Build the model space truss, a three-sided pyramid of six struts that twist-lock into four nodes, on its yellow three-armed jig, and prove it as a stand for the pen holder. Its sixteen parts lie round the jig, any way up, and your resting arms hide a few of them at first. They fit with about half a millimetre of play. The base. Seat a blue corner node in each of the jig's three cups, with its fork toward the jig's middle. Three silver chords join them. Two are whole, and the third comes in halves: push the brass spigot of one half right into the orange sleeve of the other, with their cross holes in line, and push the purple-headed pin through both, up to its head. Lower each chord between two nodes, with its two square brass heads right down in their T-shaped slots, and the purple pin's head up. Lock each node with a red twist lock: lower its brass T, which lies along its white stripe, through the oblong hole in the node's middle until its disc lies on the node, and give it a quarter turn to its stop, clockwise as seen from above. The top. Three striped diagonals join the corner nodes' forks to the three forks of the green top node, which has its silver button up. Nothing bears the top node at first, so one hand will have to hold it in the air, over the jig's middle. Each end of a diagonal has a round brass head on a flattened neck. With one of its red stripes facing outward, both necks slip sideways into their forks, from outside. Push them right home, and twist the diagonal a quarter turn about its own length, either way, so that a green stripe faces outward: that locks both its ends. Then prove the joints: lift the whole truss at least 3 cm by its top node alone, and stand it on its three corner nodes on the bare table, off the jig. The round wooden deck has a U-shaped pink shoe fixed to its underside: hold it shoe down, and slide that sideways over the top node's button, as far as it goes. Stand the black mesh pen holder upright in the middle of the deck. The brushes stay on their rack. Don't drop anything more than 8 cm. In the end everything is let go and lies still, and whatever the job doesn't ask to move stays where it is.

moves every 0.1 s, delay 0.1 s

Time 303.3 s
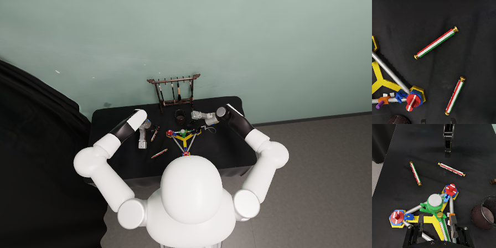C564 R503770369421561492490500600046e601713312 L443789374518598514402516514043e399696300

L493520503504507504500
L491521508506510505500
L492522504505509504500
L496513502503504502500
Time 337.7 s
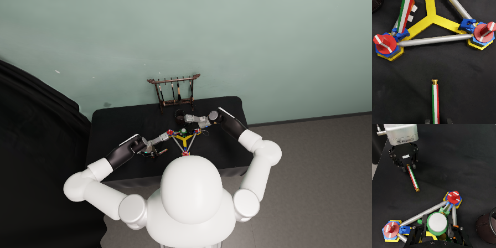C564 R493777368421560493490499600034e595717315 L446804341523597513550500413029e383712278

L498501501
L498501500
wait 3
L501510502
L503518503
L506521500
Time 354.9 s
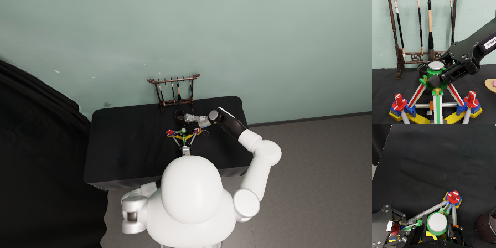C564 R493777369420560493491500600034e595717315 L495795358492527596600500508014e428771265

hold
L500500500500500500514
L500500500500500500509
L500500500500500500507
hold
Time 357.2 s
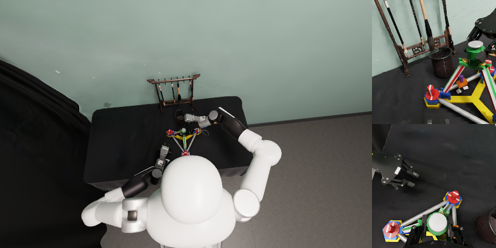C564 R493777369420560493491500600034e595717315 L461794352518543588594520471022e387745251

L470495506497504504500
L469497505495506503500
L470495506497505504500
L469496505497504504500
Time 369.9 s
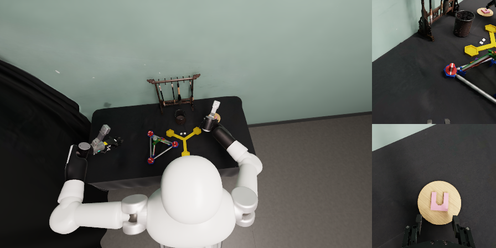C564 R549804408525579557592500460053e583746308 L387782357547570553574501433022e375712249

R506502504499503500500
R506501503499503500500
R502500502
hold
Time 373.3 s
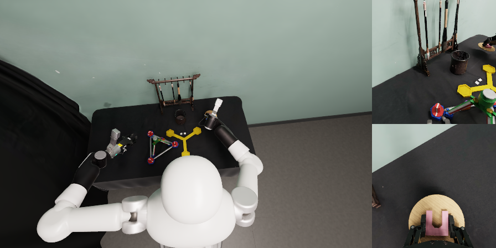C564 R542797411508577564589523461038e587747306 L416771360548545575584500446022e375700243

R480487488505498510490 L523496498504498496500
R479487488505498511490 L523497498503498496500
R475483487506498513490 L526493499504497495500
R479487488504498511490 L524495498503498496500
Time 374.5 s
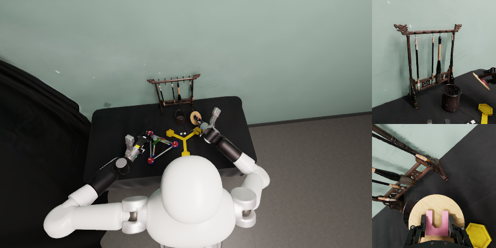C564 R515779397470556577569569477038e595755293 L441762362542521588590496458022e375710246

R479487487505498511490 L525496498504498495500
R479488487504498511490 L525496498504498495500
R475482486506498513490 L527496499505497495500
R478486487504498510490 L525496499504498495500
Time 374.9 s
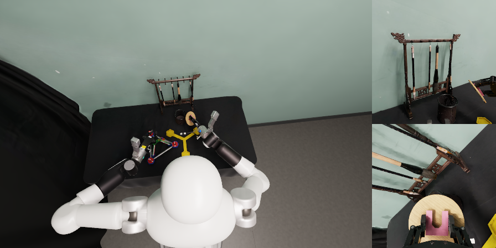C564 R505771391458542580555582486038e594759289 L452759363539511592592494462022e377721249

R478487487504498510490 L525497499503497494500
R475481487506498513490 L528497500505496494500
R478486487505498511490 L526499498504498495500
R479486488505499511490 L524501499504498495500
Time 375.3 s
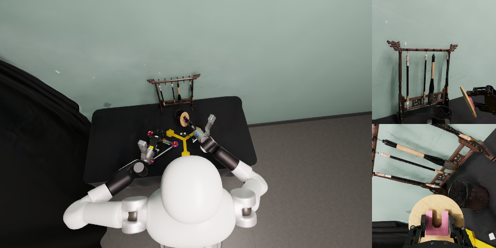C564 R496765386450528582541591494038e591763285 L461757363535502594593490466022e381733252

R478485488505499512490 L523501500504497495500
R478487487504498511490 L523502499503498495500
R488494492502498506490 L514501500502499497500
R490494493501499504490 L511502500502499497500e511517500
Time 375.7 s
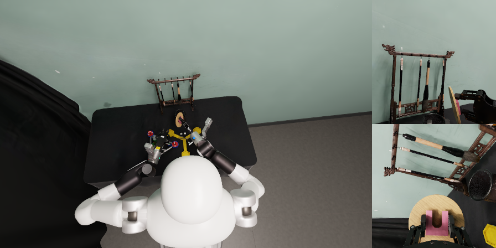C564 R489760383446518582530595499038e588766282 L468757363532495595594487467022e386743254

R489492494502499505490 L511501500502498498500
R488492493503499506490 L510502500501498498500
R492496494502499505490 L509501500501499498500
R493498495501499503490 L508502499501499498500
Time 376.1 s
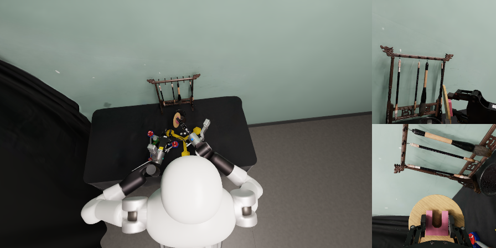C564 R485757380443511582523597503038e586768281 L472757364530492595594486469022e390748254

R495498497500500503490 L507501499
R494497497501500503490 L507502499501499499500
R494497497501500503490 L506501500
R495498497501500503490 L507502500501499498500
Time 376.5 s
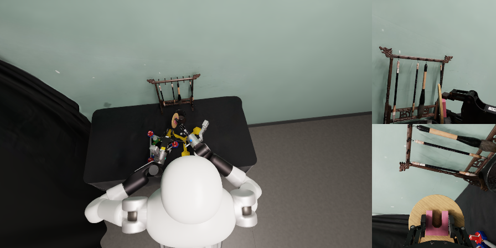C564 R483755379443507582519598505038e585768281 L474757364529490595594485470022e392750255

R497499498 L504501500
R499501499 L502502499
hold
hold
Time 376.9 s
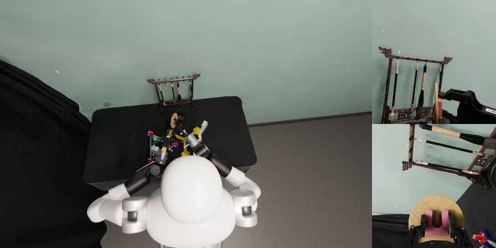C564 R482755379443506582518598505038e584769280 L475758364528489595594485471022e394752256

L503500507
L504499513
L505497515500500501500
L503497511
L502497509
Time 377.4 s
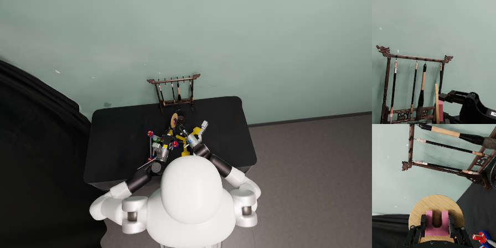C564 R482755379443506582518598505038e584769280 L476757368528490595595486471022e395753258

L502498508
L502497508
L502497507
L502498508
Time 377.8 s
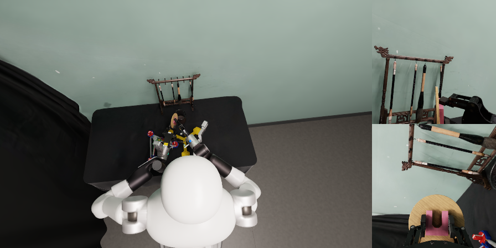C564 R482755379443506582518598505038e584769280 L477757372528490595595486471022e397754260

L502498507
L502498504
L501498502
hold
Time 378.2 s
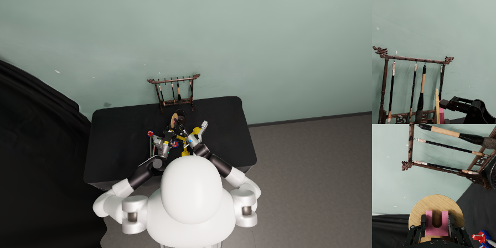C564 R482755379443506582518598505038e584769280 L477757373528490595595486471022e397755261

hold
hold
L500500501501500500478
L500500500501500500478
L500500500500500500489
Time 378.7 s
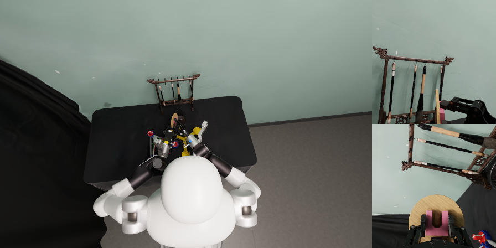C564 R482755379443506582518598505038e584769280 L477756373528489595595486471005e398755261

hold
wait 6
R500500500500500500514
R500500500500500500511
R500500500500500500509
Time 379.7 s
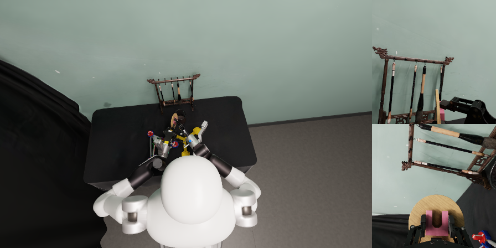C564 R482755379443506582518598505047e585769280 L477757373528489595595486471005e398755261

hold
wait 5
R510499488
R519498476
R515501483
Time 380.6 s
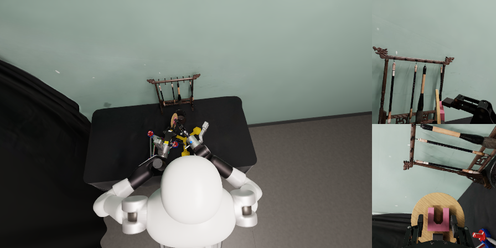C564 R486754374443506582517598505047e589768278 L477757373528489595595486471005e398755261

R511502494500498494500
R513500500502497489500
R512497508503496487500 L493500494503501507496
R507498514503496486500 L486500489507502514496
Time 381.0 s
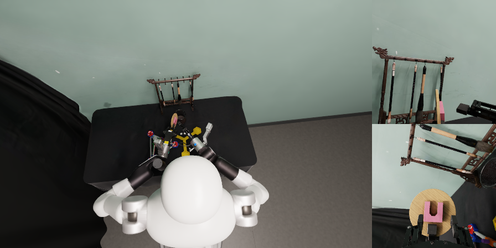C564 R490755373440512579530595508047e594765278 L476756372529488595595490470005e396753260

R506497518504496486500 L483503487507502517496
R505498519504496485500 L483503487507502517496
R505499518503496485500 L483502487507502517496
R505498518503496486500 L483503487507502517496
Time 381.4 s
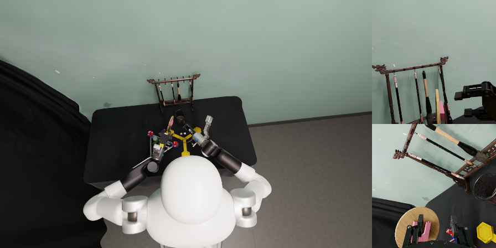C564 R491755380438521576548586515047e597759286 L469756367535486593593517468005e388745257

R505500518503496486500 L483503486507502517496
R505502518503496485500 L482503486507502517496
R506504518503496485500 L482503487507502517496
R506505518504496485500 L482504487508501516496
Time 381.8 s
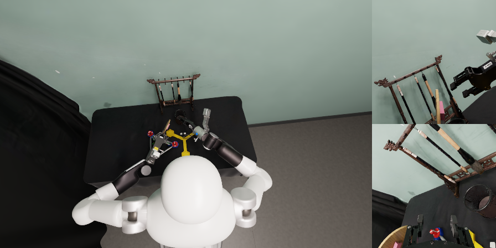C564 R492757386439531573564574522047e597754293 L463756362542485590584544468005e382736253

R506508518504496485500 L482505487508501516496
R505510518503496486500 L482507487507501517496
R504512518503496486500 L481507488507501517496
R503513517503496486500 L481508487506502517496
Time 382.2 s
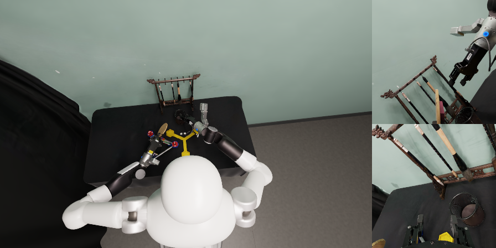C564 R494761393442540571576557531047e596749299 L457756356547485587570566473005e378727249

R504516517503496486500 L480509487507501517496
R504518517503496486500 L480510488507501517496
R504520517502496485500 L481512488507501517496
R503521517502496485500 L480511488507501517496
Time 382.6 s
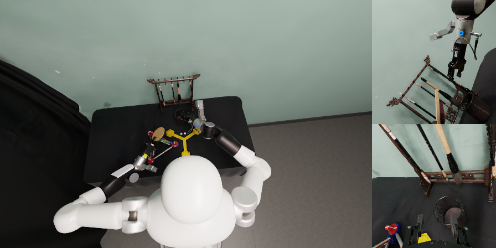C564 R496770399447549569585538538047e593745304 L450759351553488584550584480005e376718247

R503521517503496486500e488495511 L481512487507501517496
R503523516503495486500 L480511487507501517496
R503524516502495486500 L481512487507501517496
R504522516502496486500 L481512488507501517496
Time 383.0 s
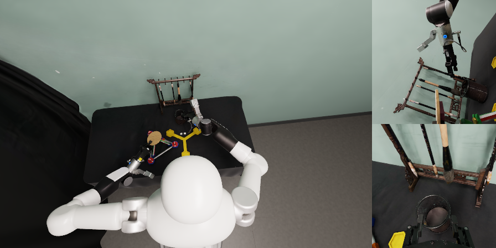C564 R497779406453556568587518545047e588742308 L443763345557493582527596489005e375712245

R502512510502498492500 L488508493503501510496
R501510508501498493500 L489507494503501508496
R503513510501498492500 L489506493504501509496
R502512509502498492500 L488508493503500509496
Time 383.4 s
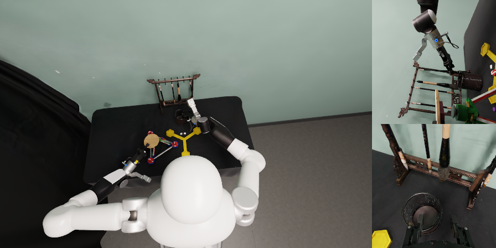C564 R498786411459560568587504549047e584740312 L438765341560497580511599496005e374707244

R502510507501498494500 L491506494503500507496
R500505503 L496507499502500505496
R501500502 L499508503502500504496
L501507504502500504496
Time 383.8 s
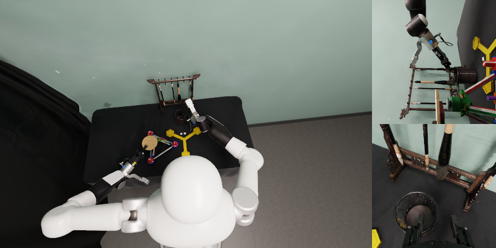C564 R498787412460561568587500550047e582739313 L437768341560499580504600498005e374707244

L501506505502500504496
L500505505502500504496
L500505504502500503496
L500502503
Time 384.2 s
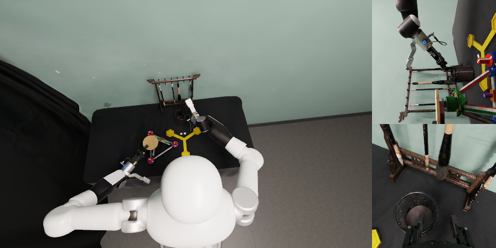C564 R498787412460561568587500550047e582739313 L437770342560501580498600500005e375709244

hold
hold
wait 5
L500502501501501500496
L501505501501502499496
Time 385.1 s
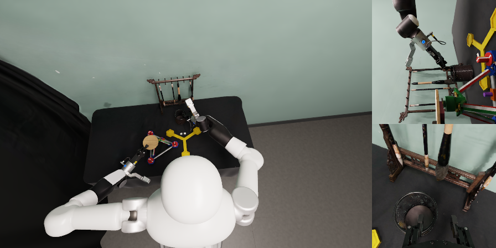C564 R498787412460561568587500550047e582739313 L437771343561500579498600502005e375711245

L502504502
L502503503
L504501504
L505500505
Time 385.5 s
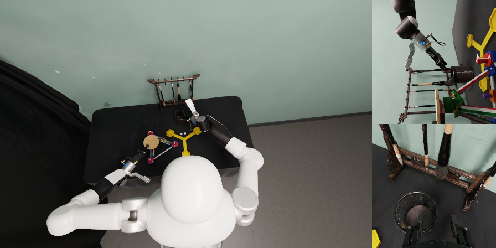C564 R498787412460561568587500550047e582739313 L438772344561500579499600502005e375713245

L505499506
L505500506
L505500506
L505499505
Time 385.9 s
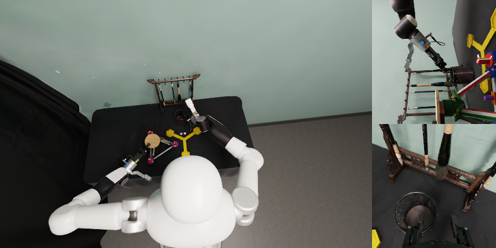C564 R498787412460561568587500550047e582739313 L440773346561500579499600502005e375715246

L503499503
L501499501
hold
hold
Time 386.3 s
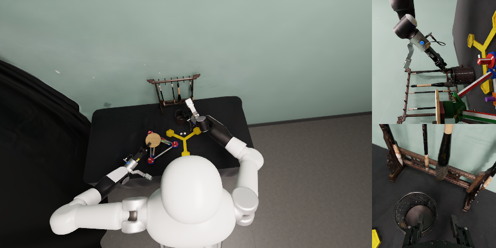C564 R498787412460561568587500550047e582739313 L440772347561500579499600502005e375716246

hold
L502499502
L504499504
L505499505
L504499506
L505499505
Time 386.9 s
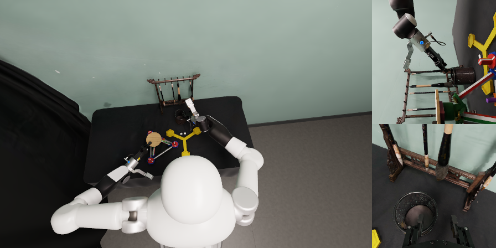C564 R498787412460561568587500550047e582739313 L442772349561500579498600502005e376718247

L505499505
L505499505
L505499505
L503499503
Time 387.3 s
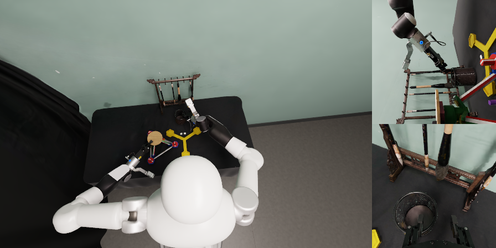C564 R498787412460561568587500550047e582739313 L443772351561500579499600502005e376719247

hold
hold
hold
R497508505500500500473 L500499500501501500515
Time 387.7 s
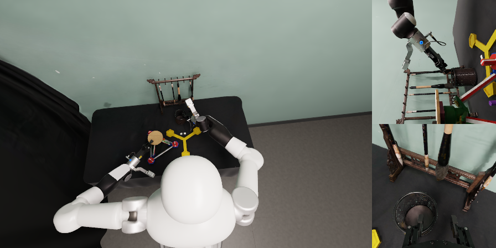C564 R498787412460561568587500550047e581739313 L444772351561500579499600502005e376720247

R495516511500500500473 L500500500501501500515
R494518512500500500482 L500500501500500500512
R494516511
R494514509 L494501492
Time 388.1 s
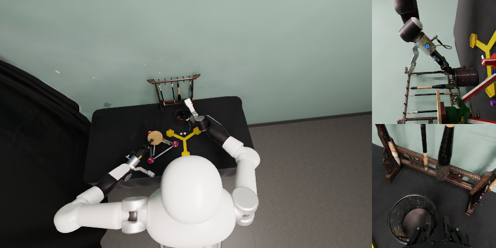C564 R496794416460561568587501550021e577740314 L444772352562499578499600502018e376719247

R495511508 L489501487
R497509507 L489504486
R499504504 L494504491
L495503492
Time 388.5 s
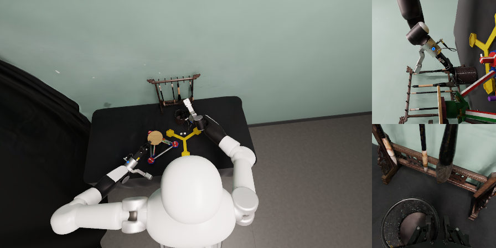C564 R494798419460562568587501550021e572740315 L440772348562498579498600503018e375716246

L495502492
L495503492
L495503492
L495503492
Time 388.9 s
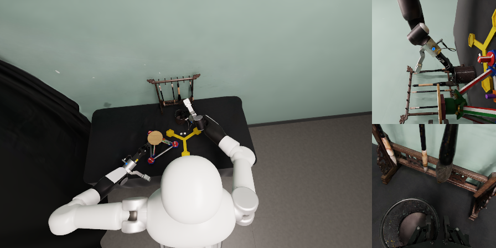C564 R494798419460561568587501550021e572740315 L438772345562498579498600503018e375714245

L496503493
L496502493
L498502495
L499503497
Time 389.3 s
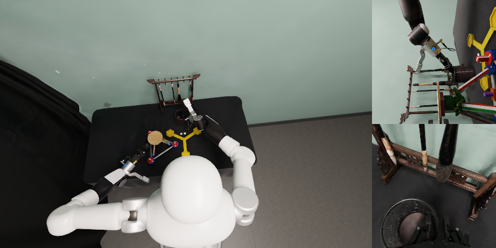C564 R494797419460561568587501550021e572740315 L437772343562499579498600503018e375713245

L500502498
L500502498
L500502498
L500502498
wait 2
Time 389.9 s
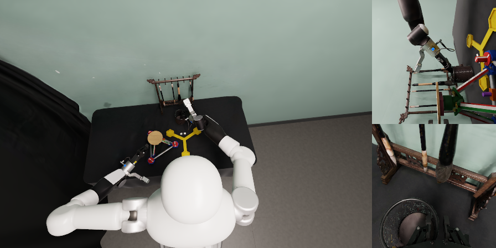C564 R494797419460561568587501550021e572740315 L437772343562499578498600503018e375711245

hold
R500500500500500500479 L492501503493497497500
R500500500500500500479 L484501506486494493500
R500500500500500500490 L481500506484494493500
R500500500500500500495 L481499506485495493500
